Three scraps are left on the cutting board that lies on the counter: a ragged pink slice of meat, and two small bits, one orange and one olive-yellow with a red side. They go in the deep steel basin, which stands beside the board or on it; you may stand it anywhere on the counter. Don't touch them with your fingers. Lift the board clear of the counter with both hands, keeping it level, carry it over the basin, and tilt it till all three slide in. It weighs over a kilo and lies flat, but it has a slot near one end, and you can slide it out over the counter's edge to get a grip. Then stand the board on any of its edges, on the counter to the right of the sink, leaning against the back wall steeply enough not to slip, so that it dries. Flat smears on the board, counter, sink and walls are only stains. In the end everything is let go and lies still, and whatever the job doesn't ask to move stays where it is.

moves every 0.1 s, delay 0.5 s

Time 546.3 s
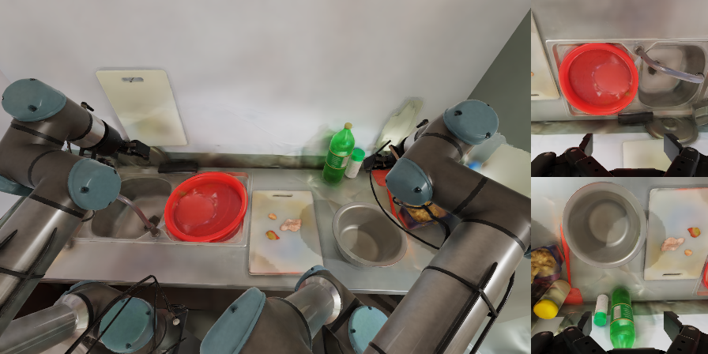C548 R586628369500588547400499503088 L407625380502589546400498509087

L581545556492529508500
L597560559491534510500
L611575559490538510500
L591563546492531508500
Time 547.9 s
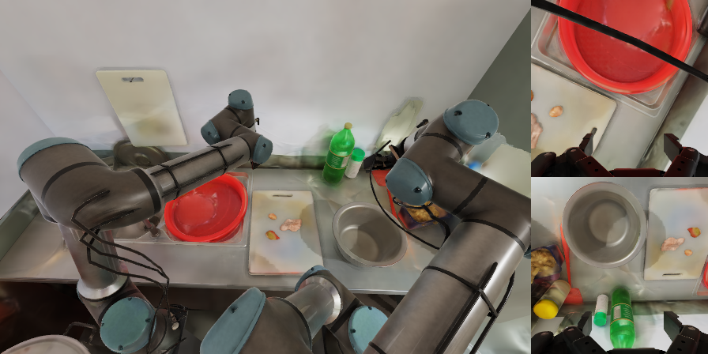C548 R586628369500588547400499503088 L491684428505599512463491592087

L546566490495518503500
L530544493497512502500
L518526496498507501500
L510513498499504500500
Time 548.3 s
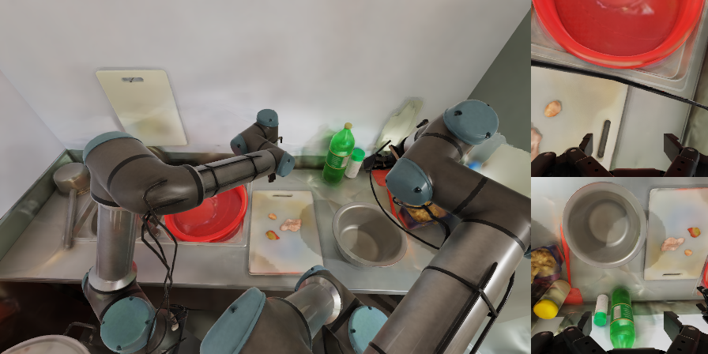C548 R586628369500588547400499503088 L510706428502600504485496599087

L506506499
L503503500
L502502500
hold
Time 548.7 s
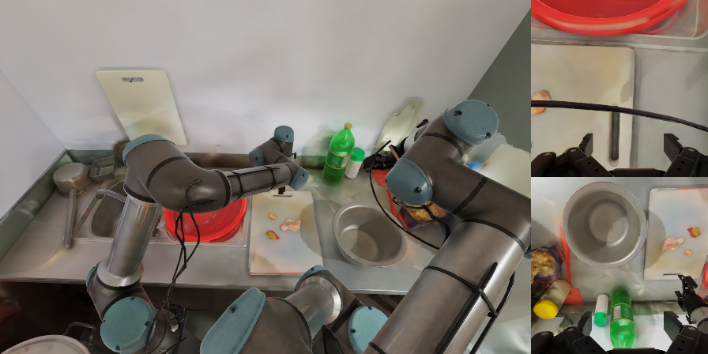C548 R586628369500588547400499503088 L520721426500600500499500600087

hold
hold
hold
hold
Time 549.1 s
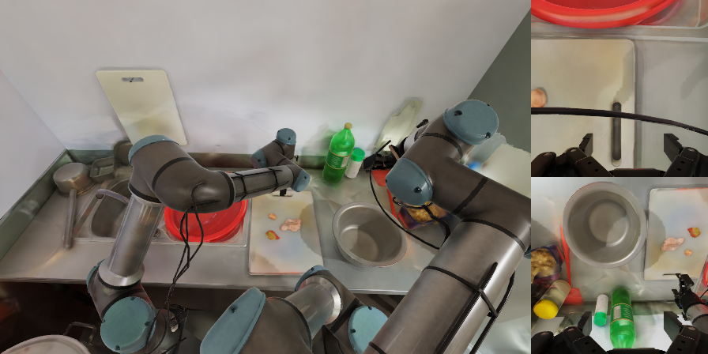C548 R586628369500588547400499503088 L521722425500600500500500600087

L501501501500499500460
L501503502500499500460
L502505502500499500460
L502506503
L503507503500500500460
L503507503500500500470
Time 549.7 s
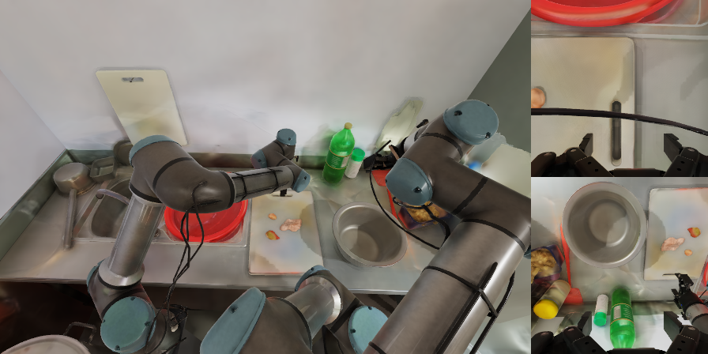C548 R586628369500588547400499503088 L521722425500600500501500600087

L502507503500500500482
L501508502500500500482
L501508501500500500491
L500509501
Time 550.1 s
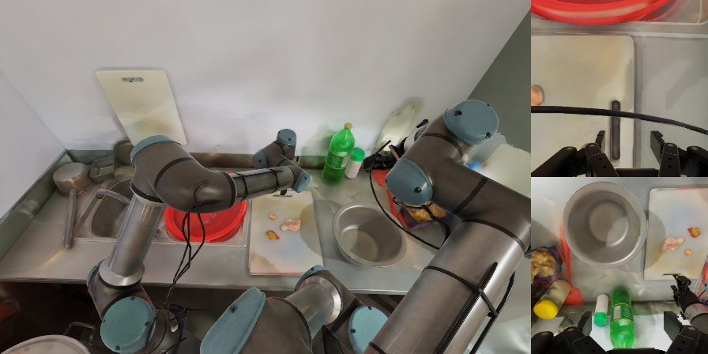C548 R586628369500588547400499503088 L522724426500600500500500600047

L500508500
L499508500
L499508500
L499508501
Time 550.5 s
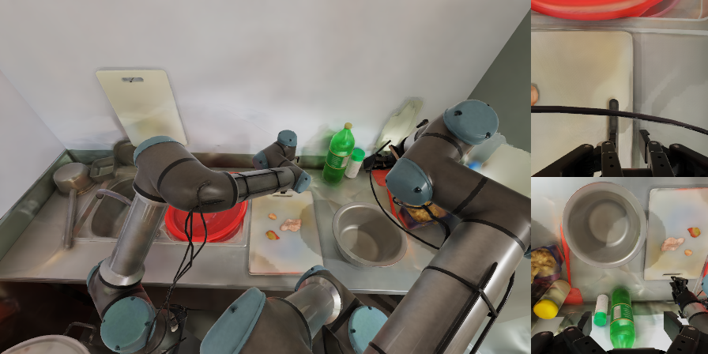C548 R586628369500588547400499503088 L522725426500600500500500600029

L499508501
L498507502
L498507501
L498506501
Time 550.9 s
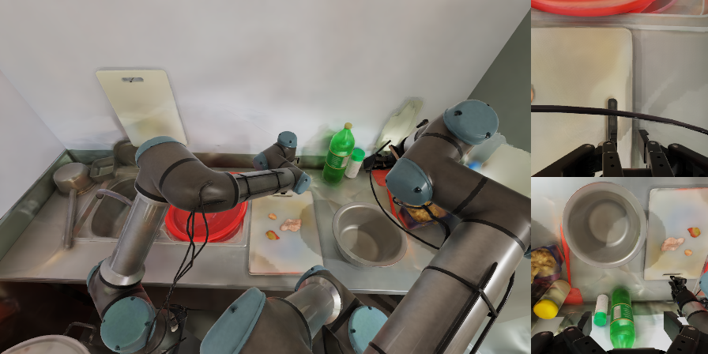C548 R586628369500588547400499503088 L523727427501600500500500600029

L498506501
L498506501
L498506501
L498506500
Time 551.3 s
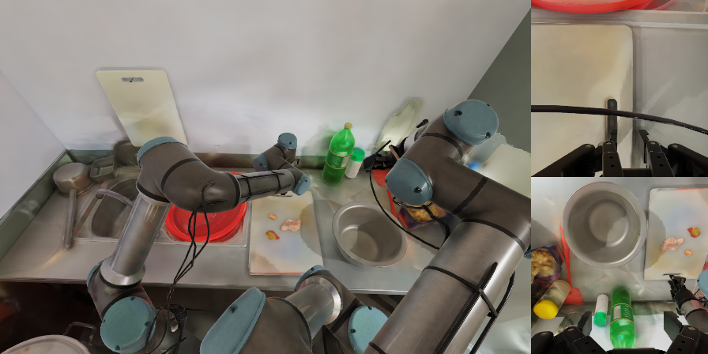C548 R586628369500588547400499503088 L523729427500600500500500600029

L498505500
L498505500
L498505500
L498505500
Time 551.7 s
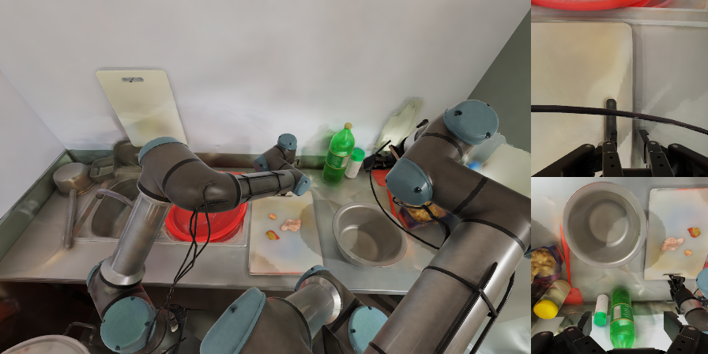C548 R586628369500588547400499503088 L523730427501600500500500600030

L498505500
L498505500
L498505500
L498505500
